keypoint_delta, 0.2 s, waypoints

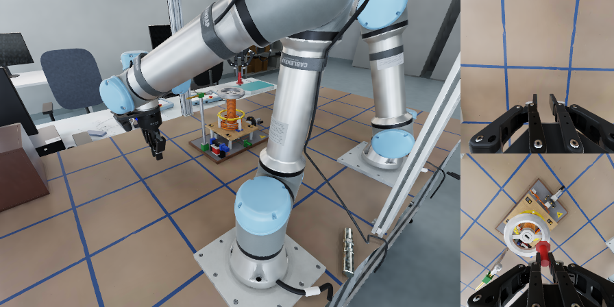R 38 237 1011, 2 98 -18, 100 -3 -7, 17. L -257 421 655, 0 100 0, -65 0 76, 27. Camera 579, -1 54 84, 100 1 0

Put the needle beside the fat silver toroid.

R467508525505494481471496482 L500500500497500503503500496
